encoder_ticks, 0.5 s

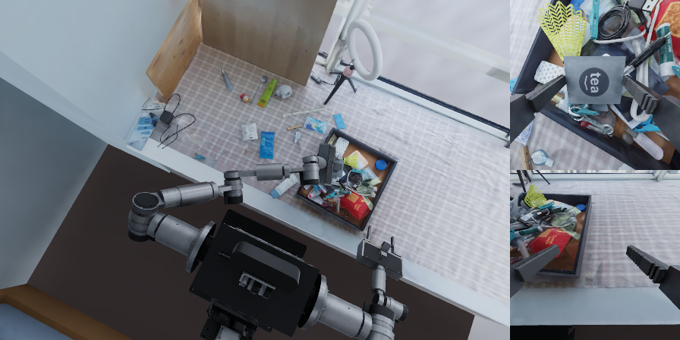R joints 64 -70 -68 -137 28 64 1, 316 -407 135, 78 -1 -62, -1 -100 0, 92. L joints -131 -125 146 -44 -14 62 13, 503 -145 88, 30 -43 -85, -94 -29 -18, 76. Camera 99 51 1408, 18 9 -98, 43 -90 0
2781,1247,1276,484,2370,2779,2063,92,552,629,3704,1547,1890,2754,2193,76

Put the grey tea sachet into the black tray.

2781,1247,1276,484,2370,2779,2063,92,553,633,3705,1529,1888,2770,2190,92
